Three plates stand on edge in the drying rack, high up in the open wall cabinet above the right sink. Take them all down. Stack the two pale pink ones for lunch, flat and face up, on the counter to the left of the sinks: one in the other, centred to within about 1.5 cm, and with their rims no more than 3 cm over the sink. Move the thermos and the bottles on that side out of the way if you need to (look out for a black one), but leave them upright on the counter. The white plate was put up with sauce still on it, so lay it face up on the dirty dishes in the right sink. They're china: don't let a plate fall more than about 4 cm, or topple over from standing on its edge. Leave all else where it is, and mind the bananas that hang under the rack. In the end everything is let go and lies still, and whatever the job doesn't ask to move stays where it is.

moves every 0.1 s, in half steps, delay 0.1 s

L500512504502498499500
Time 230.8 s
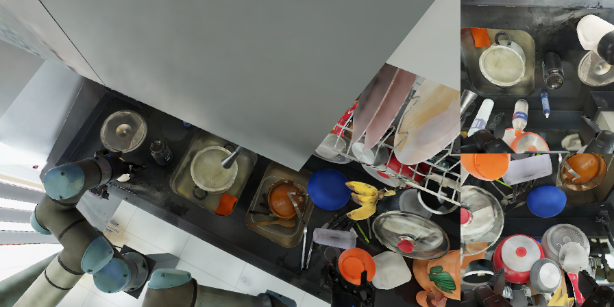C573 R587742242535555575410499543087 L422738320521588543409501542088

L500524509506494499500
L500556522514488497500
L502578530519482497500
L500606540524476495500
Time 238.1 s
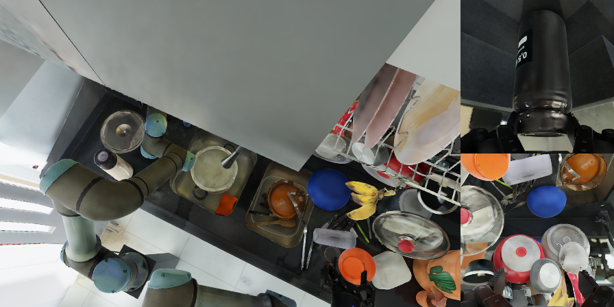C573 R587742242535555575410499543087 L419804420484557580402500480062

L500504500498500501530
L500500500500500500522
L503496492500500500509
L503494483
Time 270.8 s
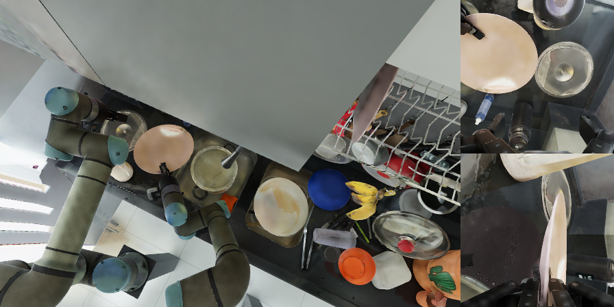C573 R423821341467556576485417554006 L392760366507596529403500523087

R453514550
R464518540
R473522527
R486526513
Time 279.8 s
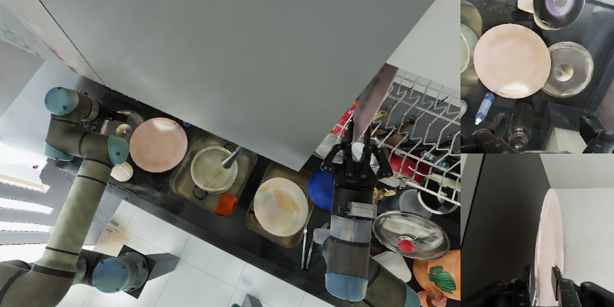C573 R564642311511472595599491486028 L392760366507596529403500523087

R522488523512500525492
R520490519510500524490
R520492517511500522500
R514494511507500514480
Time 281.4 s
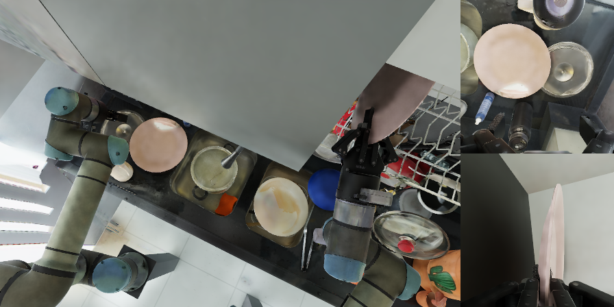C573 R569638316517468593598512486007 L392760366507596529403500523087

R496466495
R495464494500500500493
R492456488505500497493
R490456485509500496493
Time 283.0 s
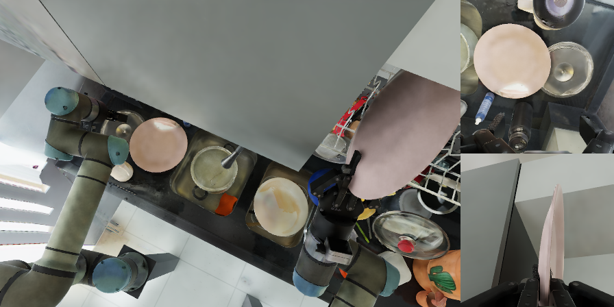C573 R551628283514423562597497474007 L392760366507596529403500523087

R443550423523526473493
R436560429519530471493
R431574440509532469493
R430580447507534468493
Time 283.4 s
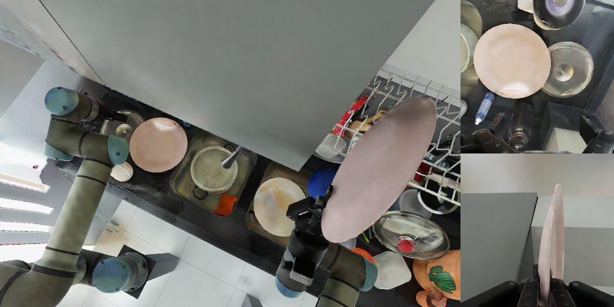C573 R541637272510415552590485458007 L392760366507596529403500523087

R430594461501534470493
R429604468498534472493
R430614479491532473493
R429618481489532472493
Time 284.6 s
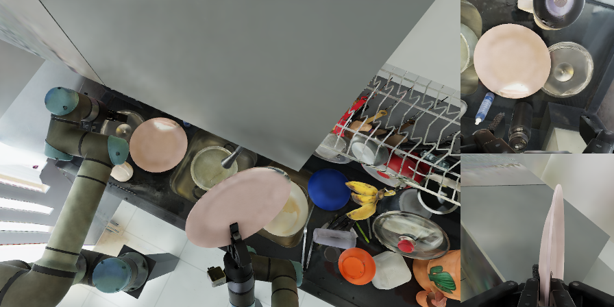C573 R494703268485431571539430440007 L392760366507596529403500523087

R412620543468498476493
R413622549464496477493
R420620559463496478493
R422618565464496480493
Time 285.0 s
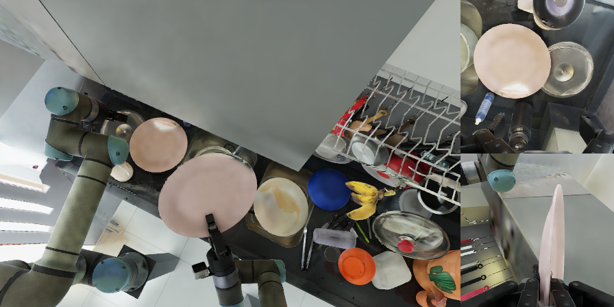C573 R480722276476449583530415456007 L392760366507596529403500523087

R430616570464496482493
R429614573464496482493
R433612573464496482493
R433612573464496482493
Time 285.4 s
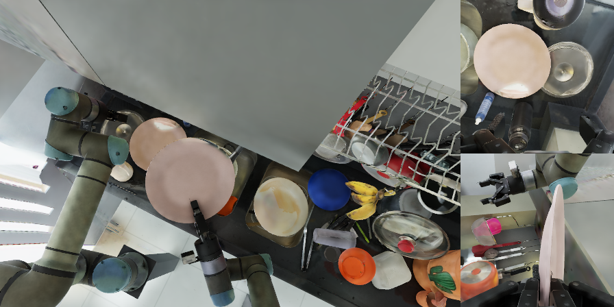C573 R465746291468476592518403481007 L392760366507596529403500523087

R438612573463496484493
R438612573465498484493
R439610572465498484493
R441610571465498484493
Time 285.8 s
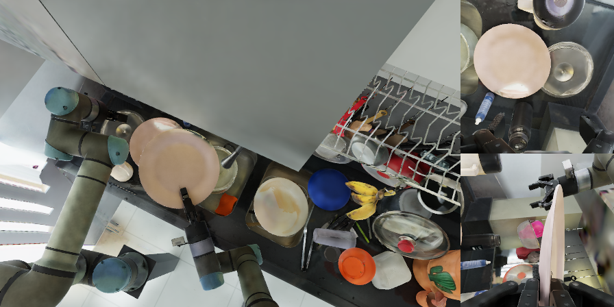C573 R455765303466498594509400501007 L392760366507596529403500523087

R446610571466498485493
R449610569466500485493
R453608568468500485493
R456606564466502485493
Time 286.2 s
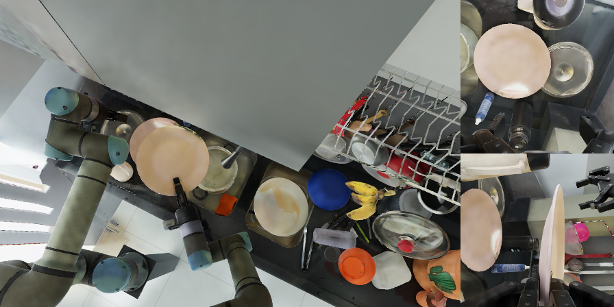C573 R444788318466525591498403526007 L392760366507596529403500523087

R458604560469502486493
R458600556470502488493
R462592550472500489493
R463584547474498488493
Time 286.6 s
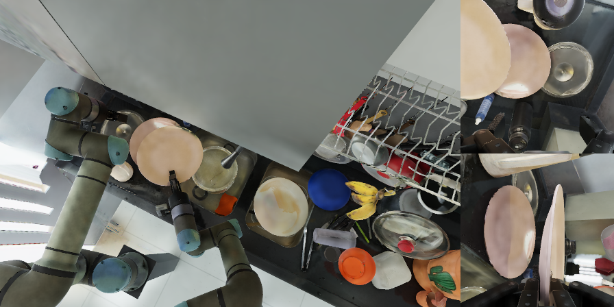C573 R438804327470543585492410542007 L392760366507596529403500523087

R467570536480498490493
R469560528482496491493
R482532513489498496493
R492512506
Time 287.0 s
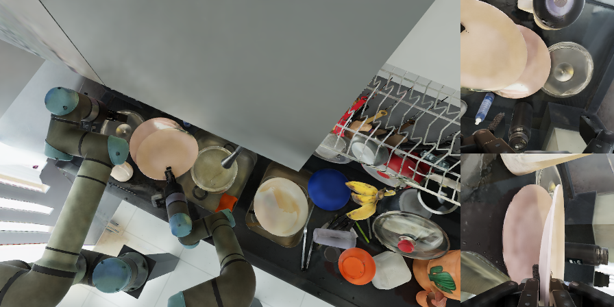C573 R433815332471554579486416553007 L392760366507596529403500523087

hold
hold
hold
R494500505
R491500509
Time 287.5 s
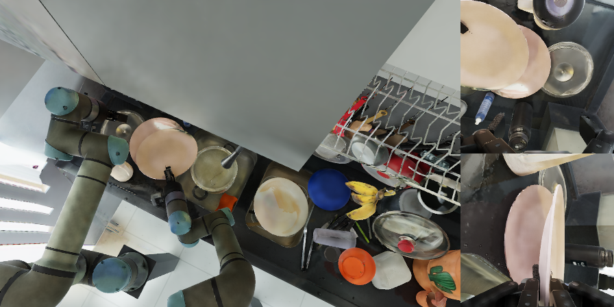C573 R432815332471554579487416553007 L392760366507596529403500523087

R480506523
R473508531
R460512546
R456514551
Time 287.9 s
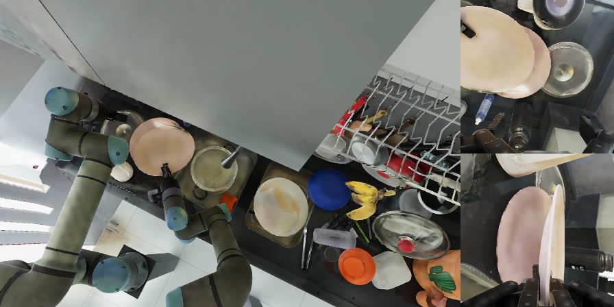C573 R427816338471554579487416553007 L392760366507596529403500523087

R454516556
R457516552
R467518541
R474522528
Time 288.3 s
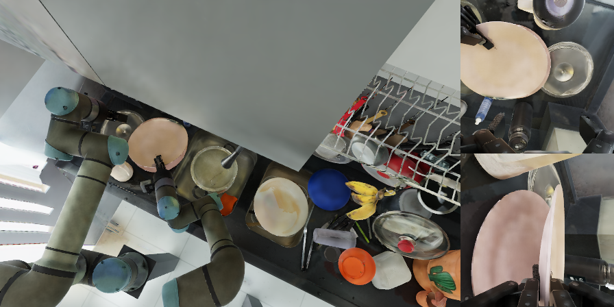C573 R419819348471554579487416553007 L392760366507596529403500523087

R488526512
R496526506
R501520502
R501514502
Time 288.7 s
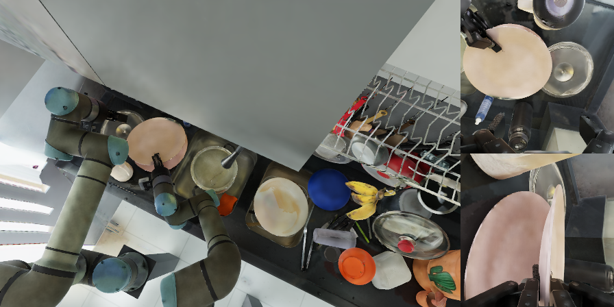C573 R417823349471554579486416553007 L392760366507596529403500523087

R501506502501500497515
R502504499499500498515
R502502499499500498515
R500502500500500500506
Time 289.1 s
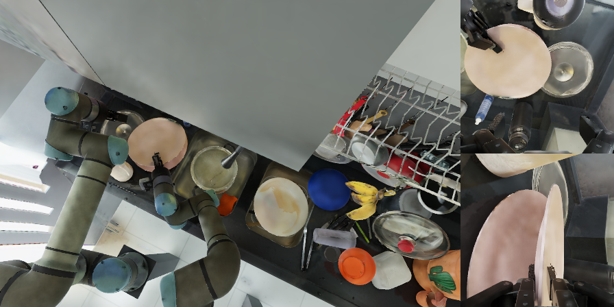C573 R418824349471555579486416553022 L392760366507596529403500523087

hold
hold
hold
hold
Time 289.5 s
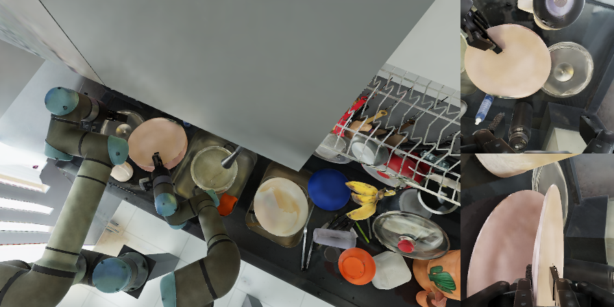C573 R418824349471554579486416552022 L392760366507596529403500523087

R501504497496500500500
R501506497493500499500
R501508493485500496506
R505508491478500495506
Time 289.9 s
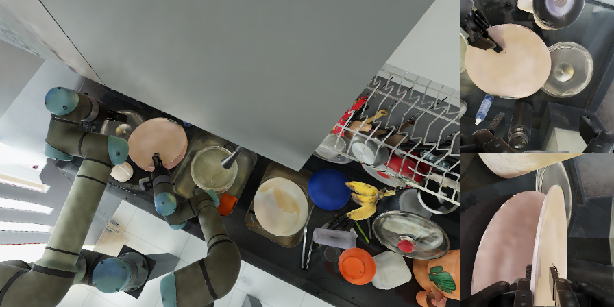C573 R418826348472560575484420558025 L392760366507596529403500523087

R505510487470500493512
R505512487467500492506
R505512482470500493510
R507510479473500495500
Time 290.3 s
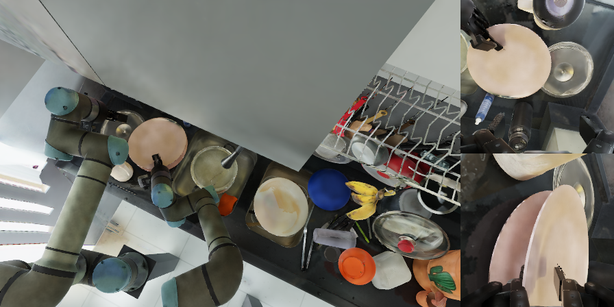C573 R418829345475575561480434573036 L392760366507596529403500523087

R509506469480500496500
R509502464485500496500
R511500459490500498500
R508502458490500498500
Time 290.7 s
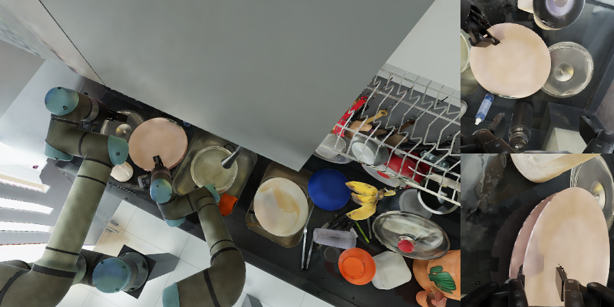C573 R420830339477581554479442579038 L392760366507596529403500523087

R511492454493500499500
R515486453
R533460453500500500517
R546438457500500500517
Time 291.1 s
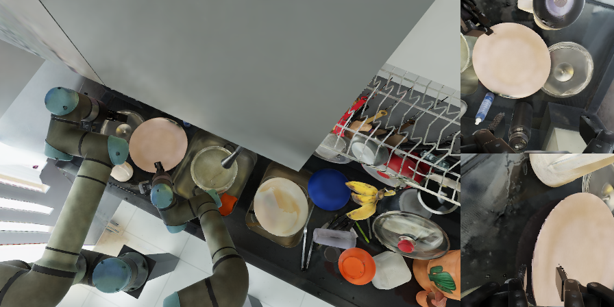C573 R424826330478583551479444580044 L392760366507596529403500523087

R559418462500500500533
R559420462500500500521
R557428466500500500528
R549434469500500500516
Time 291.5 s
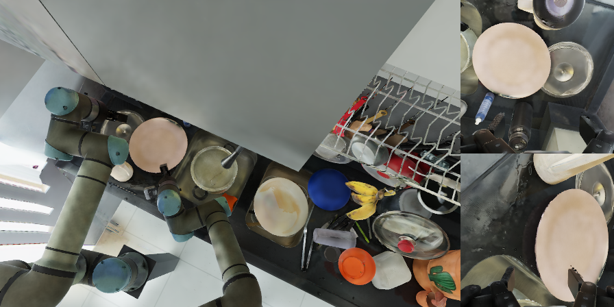C573 R435812323478583551479444580077 L392760366507596529403500523087

R536454478500500500516
R523468484501500502505
R510488493
R505494497
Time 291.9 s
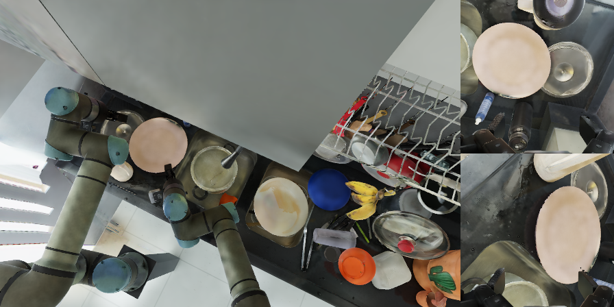C573 R439807321477582552479444580087 L392760366507596529403500523087

hold
hold
hold
hold
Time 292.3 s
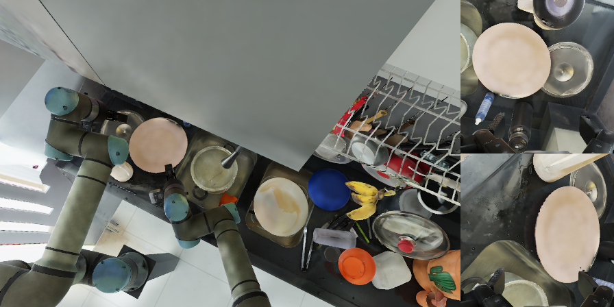C573 R439807321477582552479444580087 L392760366507596529403500523087

hold
hold
hold
hold
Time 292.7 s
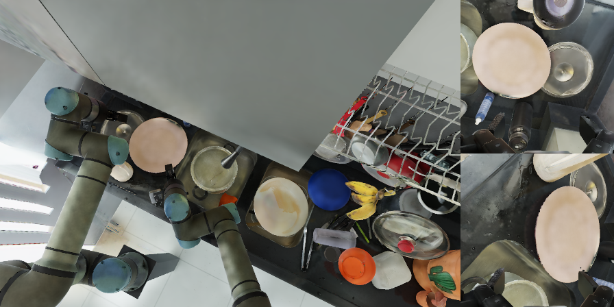C573 R439807321477582552479444580087 L392760366507596529403500523087

hold
hold
hold
hold
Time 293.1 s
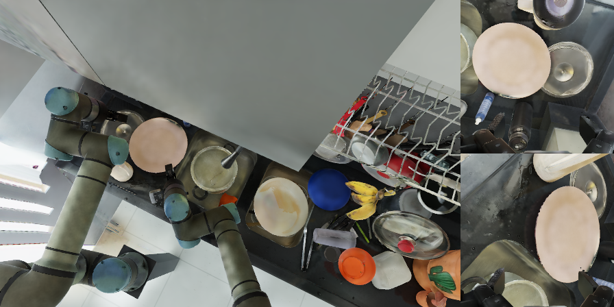C573 R439807321477582552479444580087 L392760366507596529403500523087

done
